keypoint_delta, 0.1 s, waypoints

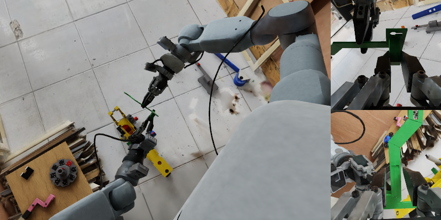R -78 917 329, -58 30 -76, -25 82 52, 24. L -55 938 282, 28 29 92, 77 50 -39, 13. Camera 1181, 0 95 32, 100 0 0

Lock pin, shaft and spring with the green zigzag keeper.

R500501500502495497499502501 L501497500488497505509511495
